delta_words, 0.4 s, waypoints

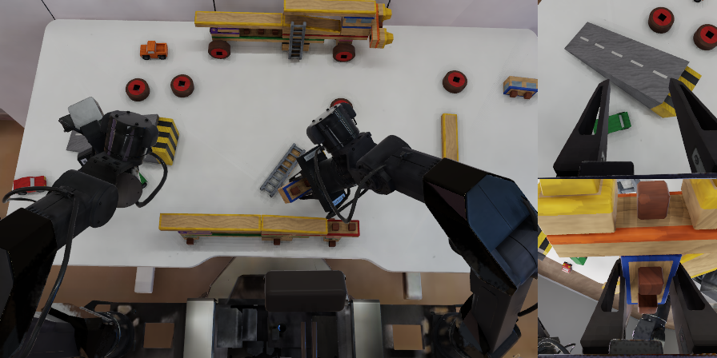R 59 824 261, -51 86 5, 49 34 -80, 31. L -270 752 331, -33 65 69, 88 -5 47, 47. Camera 954, 0 95 32, 100 0 0

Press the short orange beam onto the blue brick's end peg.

R right 56 up 3 near 38 tipnear 12 cw 22 tipright 9 close 31 L right 0 open 1
